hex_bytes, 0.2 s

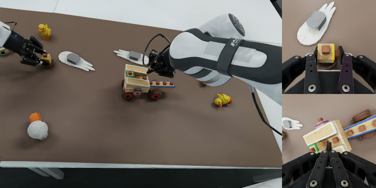R 127 549 455, -45 87 21, 79 50 -36, 0. L -310 672 557, 71 71 6, 8 0 -100, 43. Camera 714, 14 84 53, 99 -16 0

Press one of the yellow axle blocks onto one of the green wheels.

800800800800800800FFF8007FB8027FE80B7FCF66
